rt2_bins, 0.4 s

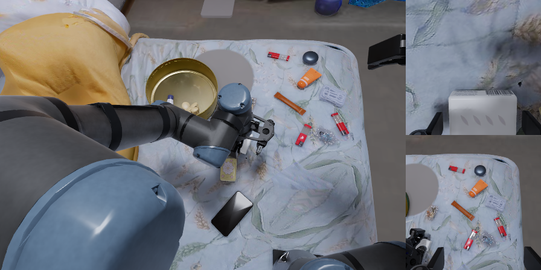R 371 -308 448, 50 1 -87, 2 -100 0, 88. L 395 -76 34, 11 -13 -98, -93 32 -15, 87. Camera 52 -32 777, 43 12 -90, 12 -99 -7

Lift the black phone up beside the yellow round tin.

0 128 128 128 128 128 128 0 128 128 147 128 128 129 0
